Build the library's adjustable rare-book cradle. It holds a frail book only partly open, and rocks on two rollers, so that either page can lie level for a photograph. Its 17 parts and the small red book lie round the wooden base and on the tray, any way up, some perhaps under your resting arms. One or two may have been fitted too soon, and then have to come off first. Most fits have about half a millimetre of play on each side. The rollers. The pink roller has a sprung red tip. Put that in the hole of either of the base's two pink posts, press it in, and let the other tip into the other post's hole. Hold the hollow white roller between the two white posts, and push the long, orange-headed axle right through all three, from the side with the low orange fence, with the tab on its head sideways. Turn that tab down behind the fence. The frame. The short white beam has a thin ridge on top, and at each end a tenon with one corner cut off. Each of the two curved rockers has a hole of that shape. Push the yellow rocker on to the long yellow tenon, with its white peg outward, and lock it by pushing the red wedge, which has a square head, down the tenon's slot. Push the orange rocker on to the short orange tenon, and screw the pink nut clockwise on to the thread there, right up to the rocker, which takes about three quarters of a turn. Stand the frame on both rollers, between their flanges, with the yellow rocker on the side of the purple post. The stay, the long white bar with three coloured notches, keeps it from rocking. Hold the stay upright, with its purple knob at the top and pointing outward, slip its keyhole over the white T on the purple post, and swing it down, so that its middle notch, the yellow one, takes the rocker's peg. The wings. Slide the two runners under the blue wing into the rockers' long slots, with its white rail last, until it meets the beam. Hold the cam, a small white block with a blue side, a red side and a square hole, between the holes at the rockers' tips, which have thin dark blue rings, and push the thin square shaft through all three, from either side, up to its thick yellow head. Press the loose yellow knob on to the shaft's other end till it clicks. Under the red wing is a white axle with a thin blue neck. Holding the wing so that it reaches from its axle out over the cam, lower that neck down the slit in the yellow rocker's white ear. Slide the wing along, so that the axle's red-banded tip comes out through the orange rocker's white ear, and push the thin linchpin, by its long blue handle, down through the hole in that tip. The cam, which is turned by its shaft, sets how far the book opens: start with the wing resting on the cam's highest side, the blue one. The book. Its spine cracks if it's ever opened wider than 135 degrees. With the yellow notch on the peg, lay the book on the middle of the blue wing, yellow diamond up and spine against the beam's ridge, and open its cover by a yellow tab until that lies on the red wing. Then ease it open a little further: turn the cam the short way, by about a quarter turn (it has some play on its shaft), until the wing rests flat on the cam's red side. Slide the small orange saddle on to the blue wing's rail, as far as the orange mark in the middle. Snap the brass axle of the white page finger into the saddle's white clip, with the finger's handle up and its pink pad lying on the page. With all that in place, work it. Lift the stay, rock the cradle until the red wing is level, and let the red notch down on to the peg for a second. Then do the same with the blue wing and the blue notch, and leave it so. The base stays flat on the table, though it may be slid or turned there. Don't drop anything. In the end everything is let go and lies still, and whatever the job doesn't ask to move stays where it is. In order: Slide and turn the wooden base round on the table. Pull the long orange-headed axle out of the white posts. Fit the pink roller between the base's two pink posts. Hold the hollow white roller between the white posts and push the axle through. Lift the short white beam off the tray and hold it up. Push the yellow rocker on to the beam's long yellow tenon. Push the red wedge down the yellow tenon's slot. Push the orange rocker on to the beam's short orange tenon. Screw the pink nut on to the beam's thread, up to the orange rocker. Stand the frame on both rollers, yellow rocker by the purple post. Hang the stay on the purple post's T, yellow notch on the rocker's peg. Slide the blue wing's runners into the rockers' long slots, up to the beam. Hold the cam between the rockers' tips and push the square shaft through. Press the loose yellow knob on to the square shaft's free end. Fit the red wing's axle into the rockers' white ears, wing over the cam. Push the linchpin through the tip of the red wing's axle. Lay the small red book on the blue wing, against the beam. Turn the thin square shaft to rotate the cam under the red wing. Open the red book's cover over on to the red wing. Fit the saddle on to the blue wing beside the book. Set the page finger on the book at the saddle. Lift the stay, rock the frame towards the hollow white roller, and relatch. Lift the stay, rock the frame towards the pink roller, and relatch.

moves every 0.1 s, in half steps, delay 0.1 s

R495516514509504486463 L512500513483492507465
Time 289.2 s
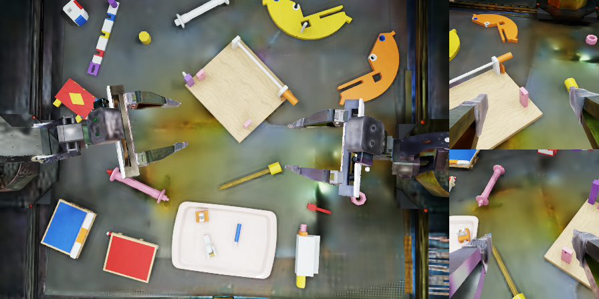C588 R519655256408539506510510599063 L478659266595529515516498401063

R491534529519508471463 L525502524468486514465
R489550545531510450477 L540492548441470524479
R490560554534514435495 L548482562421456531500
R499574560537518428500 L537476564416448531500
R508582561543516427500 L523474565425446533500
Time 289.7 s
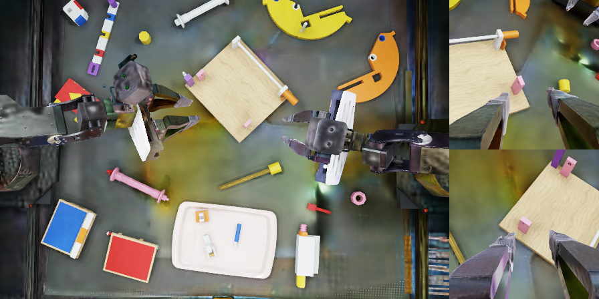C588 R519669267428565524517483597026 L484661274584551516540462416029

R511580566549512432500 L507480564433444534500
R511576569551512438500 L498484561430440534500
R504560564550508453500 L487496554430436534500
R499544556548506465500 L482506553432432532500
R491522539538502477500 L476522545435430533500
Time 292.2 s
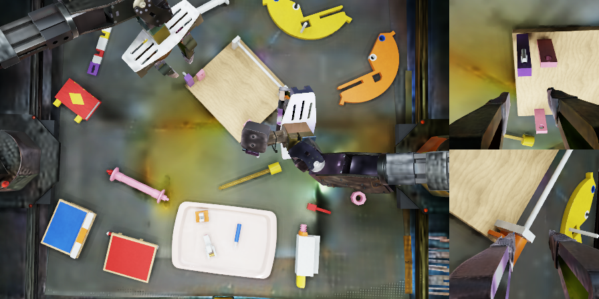C588 R524693287477570567502431573026 L474682296518597483573499569029

hold
hold
L504518495
L505536494499502498500
L507544490
L505548494
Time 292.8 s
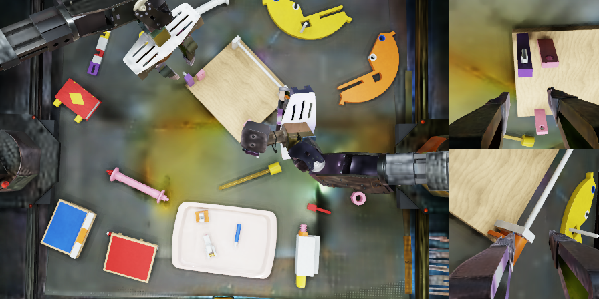C588 R524693287477570567502431573026 L475684296519597483573498569029

L504538495
L500526497
L500522497
L500520497
L500522497
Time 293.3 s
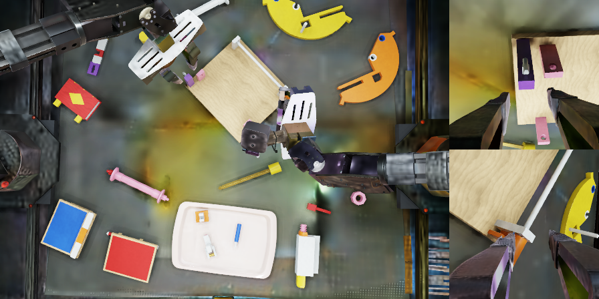C588 R524693287477570567502431573026 L476688295520597483572498569029

L500520497
L502524496
L502528496
L502528496
L499524496
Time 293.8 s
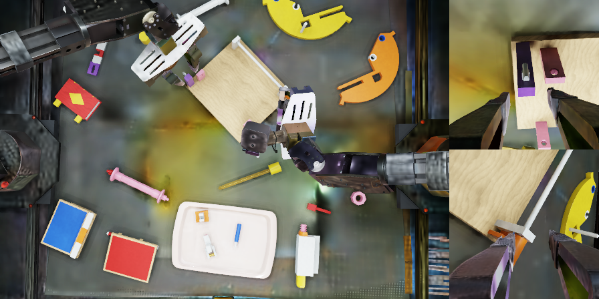C588 R524693287477570567502431573026 L476691294520597483572498569029

L498518497
L498514497
L498514497
L499512498
L497512500
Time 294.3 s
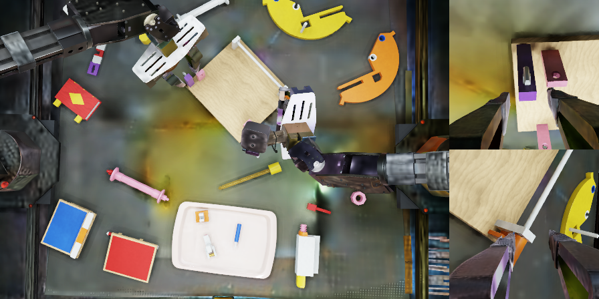C588 R524693287477570567502431573026 L477692294519597483573498569029

L500508500
L500506500
hold
hold
hold
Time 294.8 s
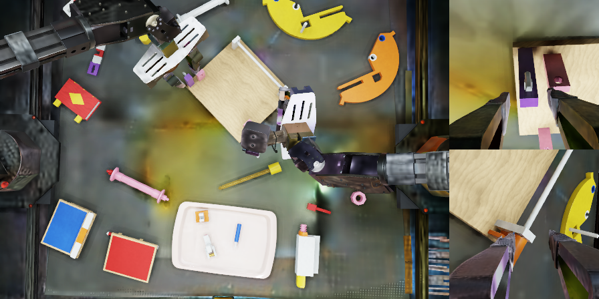C588 R524693287477570567502431573026 L476694294519597482573499568029

L499500498500500500471
L500500500500500500471
L500500500500500500486
L500500500500500500486
L500500500500500500486
hold
L499500496500496500490
L500500490500492500490
L499500476500482500490
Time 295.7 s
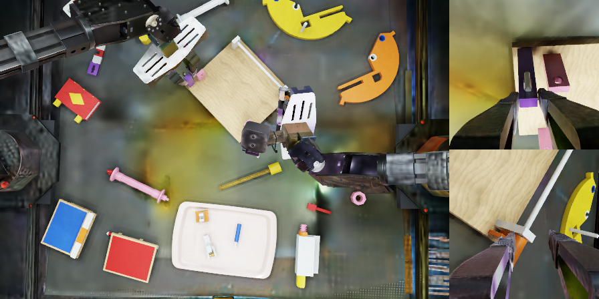C588 R524693287477570567502431573026 L476694294519597483573498569014

L497500462498472501490
L498500447498464501490
L500500436497460500490
L499500424497456500490
L499500417497454500490
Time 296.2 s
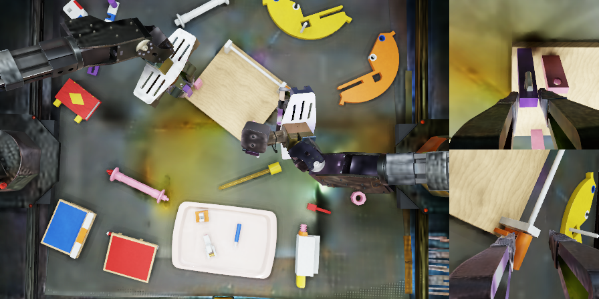C588 R524693287477570567502431573026 L476694287523597489553497585015

L500500416497454500490
L499500414497456500490
L497500418497460500490
L496500424499466498490
L496500434500472500490
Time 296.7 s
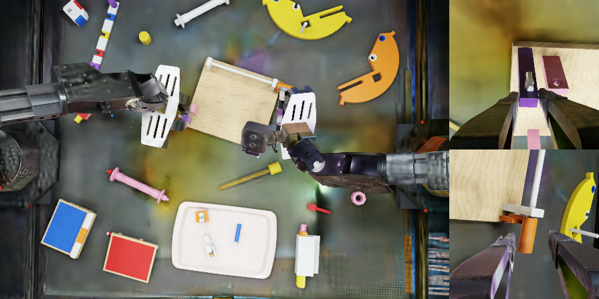C588 R524693287477570567502431573026 L476694272525597497519498598015

L495502442498478501490
L495502456498486501490
L495500466498492501490
L497500475
L497500482
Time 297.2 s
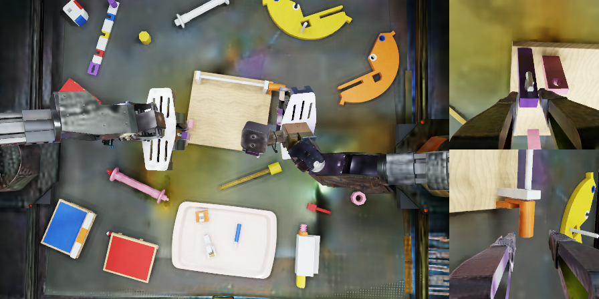C588 R524693287477570567502431573026 L475694264526597501504498600015

L498500484
L498500484
L497502485
L497502485
L499500486
L499500488
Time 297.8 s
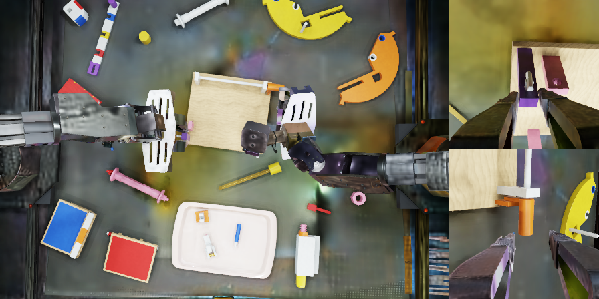C588 R524693287477570567502431573026 L475694263525597501503498600015

L500500493
L501500494
hold
hold
hold
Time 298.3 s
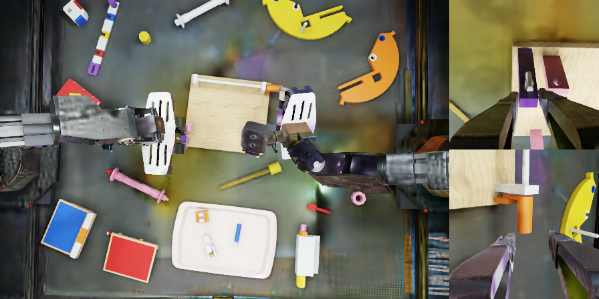C588 R524693287477570567502431573026 L475694262525597501504498600015

hold
R501512502500506500500
R498522501503514500500
R497530510502512499500
R499530516502508496500
R500524517
R502518516
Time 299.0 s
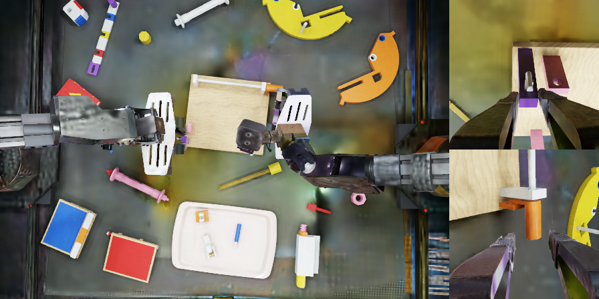C588 R523696287480570569508431572026 L475694262525597501504498600015

R502514516
R503514515
R503514515
R505514516
R504516519
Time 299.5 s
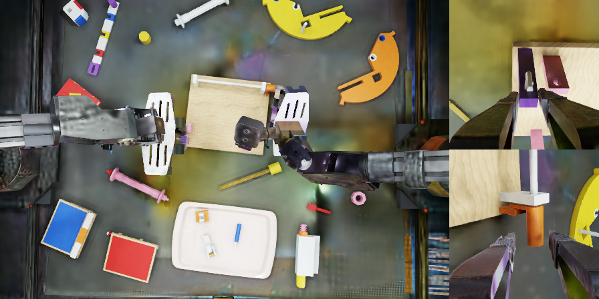C588 R522698289480570569508431572026 L475694262525597501504498600015

R501520522
R504520522
R504516519
R505512514
R504510509
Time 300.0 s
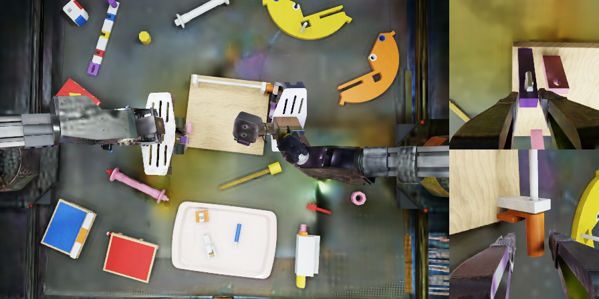C588 R522700291481570569508431572026 L475694262525597501504498600015

R506508508
R506506508
R506506508
R506506508
R504504505
hold
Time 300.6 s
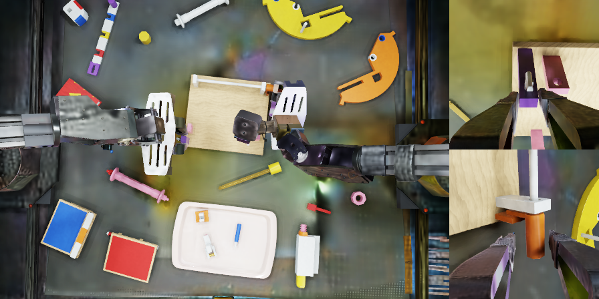C588 R522701292482570569508431572026 L475694262525597501504498600015

hold
hold
hold
R500500500500500500474
R500500500500500500474
R499502496498498501486
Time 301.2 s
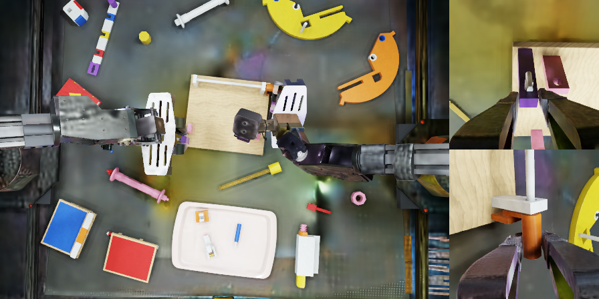C588 R522700293482569570508430571014 L475694262525597501504498600015

R500502497498498501486
R502504499500500500486
R500504497
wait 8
R503502498
R503502498
R503502498
hold
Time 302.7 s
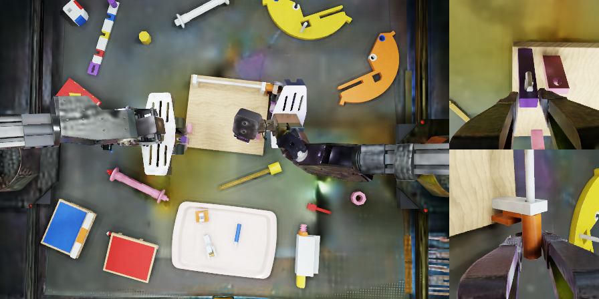C588 R522700293481569570508430571014 L475694262525597501504498600015

hold
R500502497472498503490
R500504497443498507490
R499506496427500509490
R501506494423504509490
R501506494421506511490
R501506494420506509490
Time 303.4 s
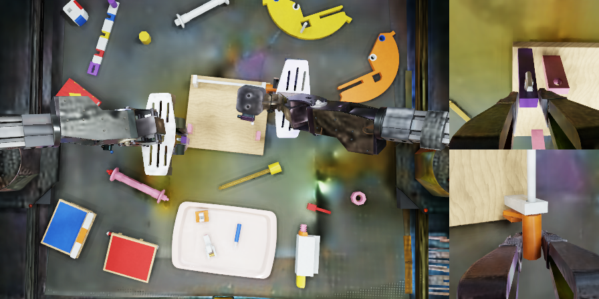C588 R522701291477591535508466594014 L475694262525597501504498600015

R502506493417508509490
R501506494414508508490
R502506493414508508490
R504504495417508509490
R504506495419504507490
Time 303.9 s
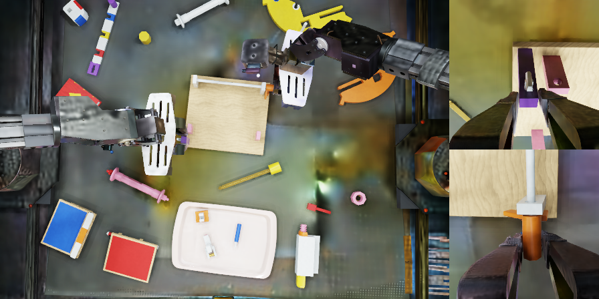C588 R521701289471593479510525596014 L475694262525597501504498600015

R504506495420502506490
R505506496448500503490
R506506501476500501490
R505510504493498500490
R507510502
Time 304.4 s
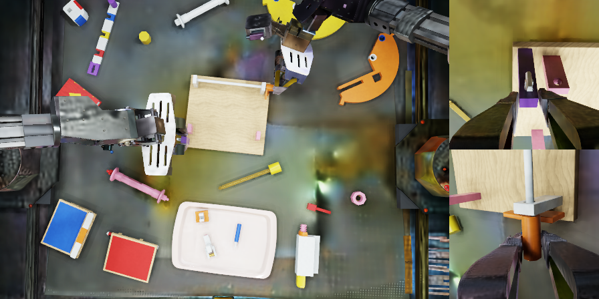C588 R521700287466576444510562578014 L475694262525597501504498600015

R507510502
R506510501
R506510501
R507510502
R507510502
R507510502
R507508502
R507510502
R507510502
R507510502
R506504501500500500490
R504498499
R510498500
R519500499
R533498498
R548500495
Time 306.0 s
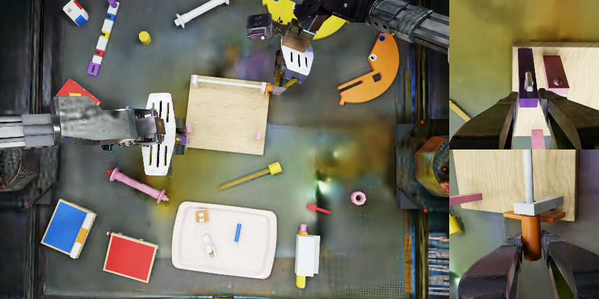C588 R521700287465575444510562578014 L475694262525597501504498600015

R567500493
R575496495
R585494497
R587490501
R587488503
